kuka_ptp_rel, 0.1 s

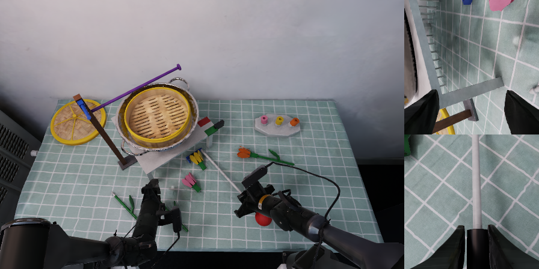R joints 36 73 -18 3 7 -4, 203 -148 60, 41 31 -86, 59 -80 -1, 18. L joints -81 87 -20 79 56 -59, 208 137 95, 83 2 -56, -56 -3 -83, 59. Camera -17 -15 849, 50 1 -87, 1 -100 0

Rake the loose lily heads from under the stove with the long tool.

R: PTP_REL {A1 -0.54, A2 -3.46, A3 3.02, A4 -0.15, A5 -0.15, A6 0.17}
R: GRIP(0.0)
L: GRIP(59.7)
